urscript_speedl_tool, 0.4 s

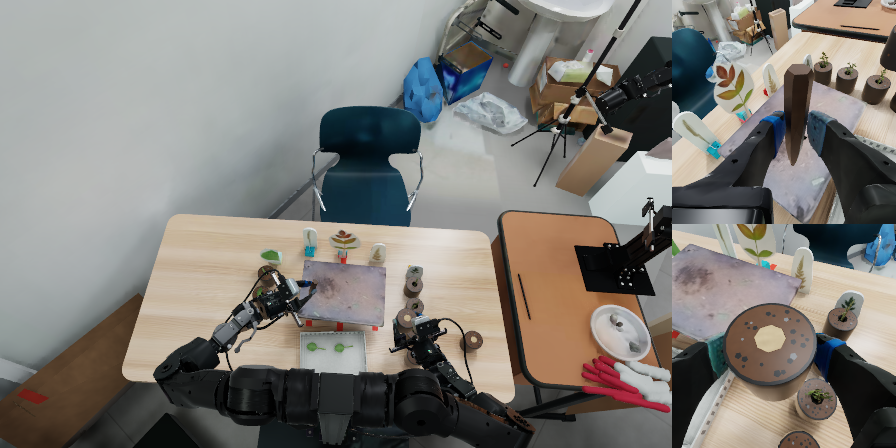R 222 1113 376, -32 38 87, 94 1 34, 57. L -41 1049 439, 81 27 52, 51 13 -85, 17. Camera 1309, 2 85 52, 100 -2 0

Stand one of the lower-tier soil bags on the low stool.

speedl(in_tool([0.024, -0.091, 0.075, 0.31, 0.04, -0.11]), a=5) # right
rq_move(134) # right
speedl(in_tool([0.000, 0.000, 0.000, 0.00, 0.00, 0.00]), a=5) # left
rq_move(255) # left
